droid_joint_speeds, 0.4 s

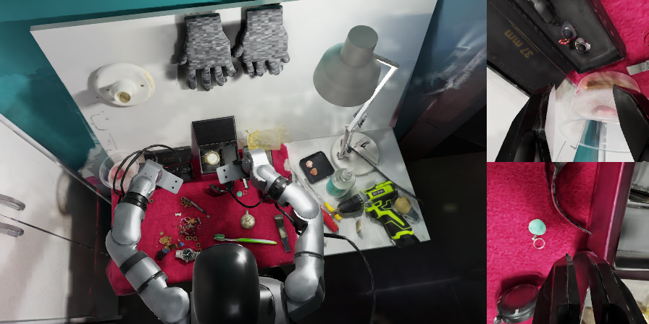R joints -81 -28 62 31 0 31 69, 365 -40 76, 11 23 -97, 97 17 15, 10. L joints -98 55 -107 34 3 -5 -52, 403 231 84, 34 19 -92, -82 54 -19, 44. Camera 3 -24 1089, 38 -3 -93, -11 -99 -2

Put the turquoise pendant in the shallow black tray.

[0.36, 0.32, -0.51, 0.21, -0.70, -0.15, 0.40, 0.89, 0.00, 0.00, 0.00, 0.00, 0.00, 0.00, 0.00, 0.43]
